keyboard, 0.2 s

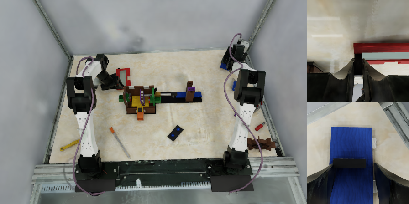R 440 934 837, 31 52 80, 89 12 -43, 64. L -228 942 663, 26 96 8, -10 -6 99, 12. Camera 963, -3 86 51, 100 4 0

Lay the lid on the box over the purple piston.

R> x11 L> x12
